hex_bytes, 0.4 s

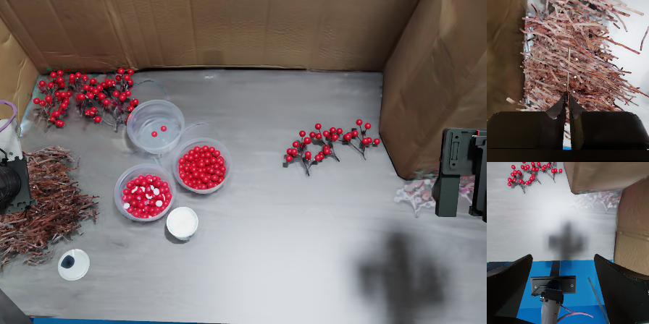R 298 535 202, 5 81 59, 100 -4 -3, 87. L -388 807 279, -11 90 41, 98 3 19, 4. Camera 883, 2 91 41, 100 -2 0

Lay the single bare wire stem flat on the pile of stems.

8008008008008008000007F57FE81C8097FC7F1FFF
